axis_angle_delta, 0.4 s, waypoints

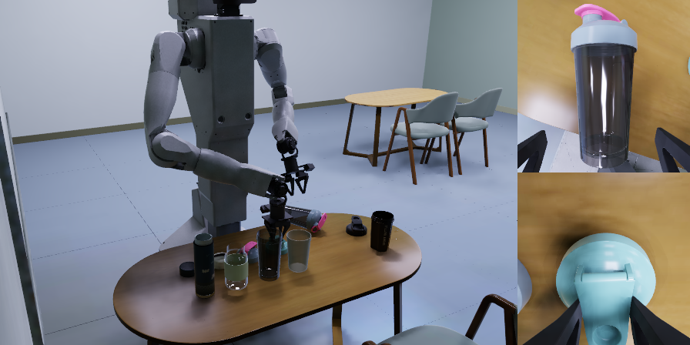R 412 44 53, 0 0 -100, 1 100 0, 38. L 239 245 142, 48 0 -88, 36 -91 20, 88. Base. Head 0 64. Camera 1853 -802 932, -83 44 -34, 47 88 0

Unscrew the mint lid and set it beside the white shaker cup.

right position: 0.0 0.0 -0.1; rotation: 0.31 -0.27 0.91 0.4; gripper: 6.2
left position: -0.1 -0.1 0.0; rotation: -0.41 0.50 -0.76 0.1; gripper: 9.0
base: 0.0 0.0 0.0
head: 0.0 0.1
